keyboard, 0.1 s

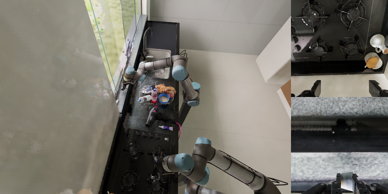R -242 1229 974, -34 94 5, -14 0 -99, 23. L 33 958 156, -48 87 9, -17 1 -99, 88. Camera 1640, 0 82 57, 100 0 0

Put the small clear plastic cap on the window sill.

R> f1 x23
